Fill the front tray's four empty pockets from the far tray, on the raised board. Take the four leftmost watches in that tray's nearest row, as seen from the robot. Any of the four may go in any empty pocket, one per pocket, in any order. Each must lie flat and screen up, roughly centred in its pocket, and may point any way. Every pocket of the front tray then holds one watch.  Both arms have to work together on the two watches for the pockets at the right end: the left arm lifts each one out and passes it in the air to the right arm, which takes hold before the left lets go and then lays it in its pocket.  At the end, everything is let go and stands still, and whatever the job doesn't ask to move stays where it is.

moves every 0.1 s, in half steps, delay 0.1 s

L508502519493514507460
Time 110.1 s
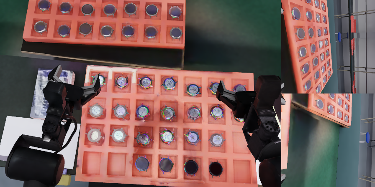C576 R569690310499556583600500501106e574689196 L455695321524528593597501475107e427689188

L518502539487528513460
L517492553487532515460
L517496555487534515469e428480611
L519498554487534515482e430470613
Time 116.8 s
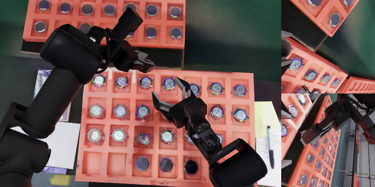C576 R515697307450530581585500553072e583685188 L506701324569572504543463418042e430669257

R479508530 L525490470
R479508532 L531490465
R486504521 L518494478
R488504517 L509496491
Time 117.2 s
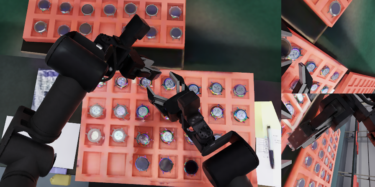C576 R512699312449529581585500553072e580687192 L510700319570572504543463418042e432672255

R488504517 Le488494505
R488504517 Le486492505
R489502515 L497496506
R489502513 L500496504
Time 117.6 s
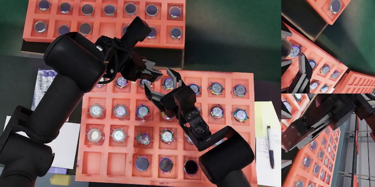C576 R510700315449529581585500553072e578687195 L510700318570571504543462418042e431671255

R489502513
R489502513
R493500511
R495500507
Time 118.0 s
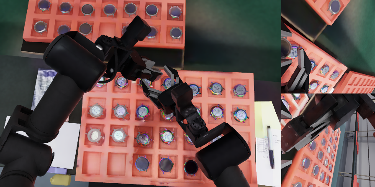C576 R508701318449529581585500553072e577688198 L510700318570571504543463418042e431671256

R496498502e507496509 Le490494503
Re509496507 Le490494503
hold
hold
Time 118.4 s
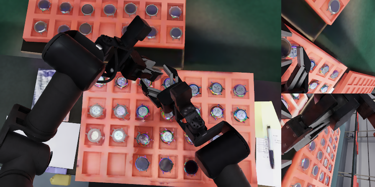C576 R508701318449529581585500553072e578687199 L510700318570571504543463418042e430670256

hold
hold
hold
hold
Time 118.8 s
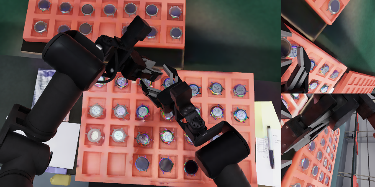C576 R507701318449529581585500553072e578687199 L511700318570571504543463418042e430670256

hold
R504500502500500500483
R508500503500500500483
R506500501500500500460
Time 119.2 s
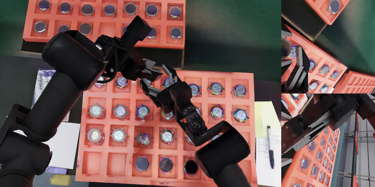C576 R508701318449529581584500553063e578687199 L511700318570571504543463418042e430670256

R504498502500502498469
R502498502500500500480
R502498502500500500487
R500500500500500500487
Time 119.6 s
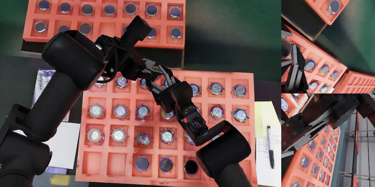C576 R508701318449529581585500553042e578687199 L511700318570571504543463418042e430670256

R500498500500500500487
hold
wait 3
L500500500500500500514
L500500500500500500512
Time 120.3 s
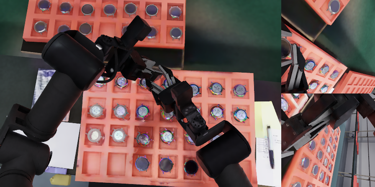C576 R508701318449529581585500553042e578687199 L511700318570571504543463418043e430670256

L500500500500500500510
hold
hold
hold
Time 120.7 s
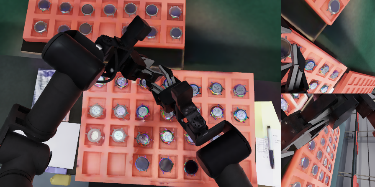C576 R508700318449529581585500553042e578687199 L511700318570571504543463418053e429670257

hold
L490480503
L481458508
R518502478 L466460525506496501495
R536500456 L457476536510494503495
R549506445 L451492537511494505500
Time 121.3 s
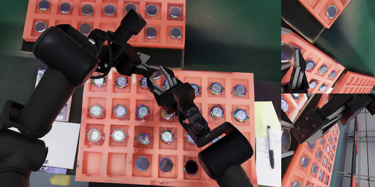C576 R510700316449528581585500553042e580687197 L506694321569572506544465418051e427667258

R549506447 L451494539511494505500e458476506
R552506449 L451500539509494505500e458476506
R554504449 L450504541509494505500
R554506451 L453506536509496505500
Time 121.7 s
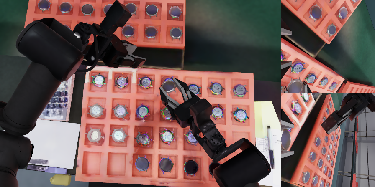C576 R520700306449528581585500553042e588683186 L496694329566573514549472417049e420664259

R556506453 L451506537509496505500
R556506455 L451508539511494505500
R558506454 L451510539511494505500
R558508454 L451514535509494505500
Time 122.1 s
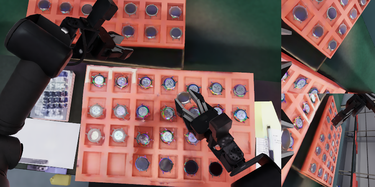C576 R531699298449528581584500553042e596676175 L487694336563574522552479417049e414661258

R558510454 L451516535509494505500
R556510457498498498490 L453516534509494505500
R558510456 L453518534507494505500
R560510458 L453518534507494505500
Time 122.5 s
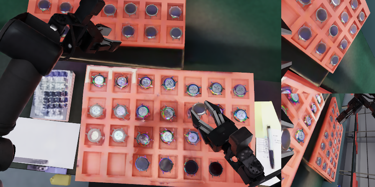C576 R542700290448528581584500554042e602668166 L477697344560575529556487418049e411660257

R560514456 L453516536509494505500
R560514456 L453516536511494505500
R560514456 L453520534509494505500
R560516458 L453526532509494505500
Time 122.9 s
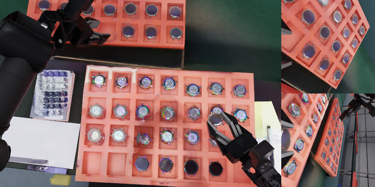C576 R554700282448528580584500555042e605660158 L468699352556574536560494420049e409659257

R560518458 L453526532509494505500
R538516474 L469518517504496504500
R532516477 L475518514
R534512475 L476518518
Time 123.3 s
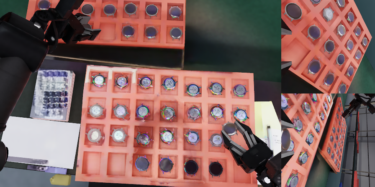C576 R563703276448529580584500555042e605655153 L461703357553574542562500422049e408659256

R538516474 L472518521
R523512484 L485508513
R517512488 L491510509
R517512486 L493510509
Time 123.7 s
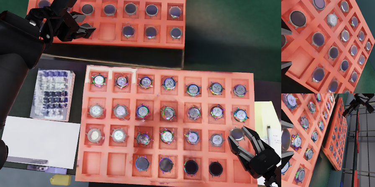C576 R569704272448529580584500555042e605653150 L457706360553574542562500422049e408658257

R517514486 L491512509
R513512489 L493510509
R513512489 L493510507
R513512489 L493508507
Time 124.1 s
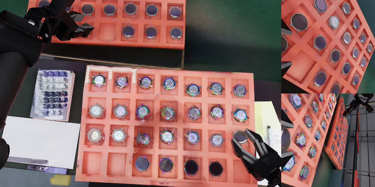C576 R571706271448529580584500555042e604653149 L455708362553574542562500422049e409658258

R513512489 L493508507
R509510491 L495506507
R505506493 L498504504
R502504496
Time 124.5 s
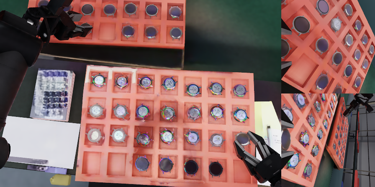C576 R573707269448529580584500554042e604653149 L453710363552574542562499422049e409658258

R500502498
R500502498
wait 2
R504510498 L502510498
R506514495 L502518498
R506514497 L500522496
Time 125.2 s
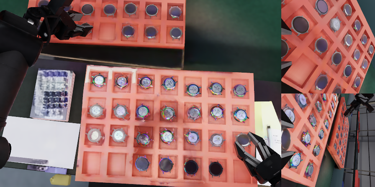C576 R574709269448529580584500554042e603653149 L454710363553574542562500422049e410658258

R504508500 L500518496
R502508502 L500516498
R498510502 L500518498
R498510502 L498520498
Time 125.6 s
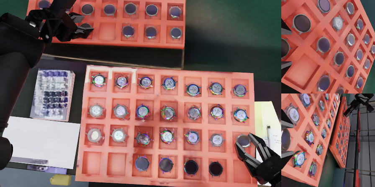C576 R575711268448530580584500554042e603654149 L454713363553574542562500422049e410659258

R498508502 L498518498
R498504502500500500514 L500512498500498502479
R498500500500500500507 L500508498500498502479
L500504498500500500486
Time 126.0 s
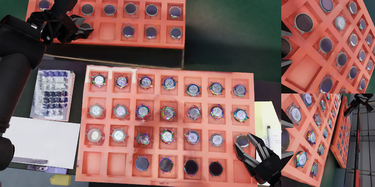C576 R575712268448530580584500554046e603655149 L454715363552574542563500422042e411659258

L500504498500500500487
L500504498500500500487
L500504498500500500487
L500504498
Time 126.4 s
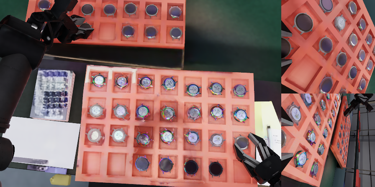C576 R575712268449530580584500554049e603655149 L454715363552574542563500422042e411660258

L500504498
L500504498
L500504498
L500504498
L500504498
L500504498
L500504498
L500504498
L500504498
L500504498
L500504498
L500504498
R498488500 L499492494
R498478500 L497482492
R502474502 L498464496
R508478501 L498450500
R485472513500500500529 L521452490498500498490
